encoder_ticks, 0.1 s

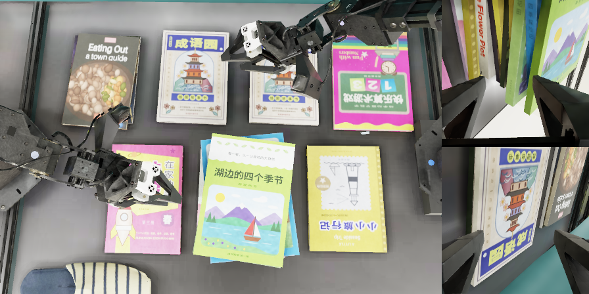R joints -38 19 29 -88 -35 -35, 193 -15 82, -12 80 -59, -11 58 81, 59. L joints -12 -10 59 2 -11 -100, -81 105 119, -17 -77 -61, 2 -62 78, 39. Camera -169 0 809, 25 2 -97, 2 -100 -2
1617,2268,2374,1045,1646,1648,59,1909,1939,2717,2065,1917,911,39

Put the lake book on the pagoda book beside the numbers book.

1707,2213,2431,1162,1796,1602,54,1920,1983,2774,2071,1738,926,38
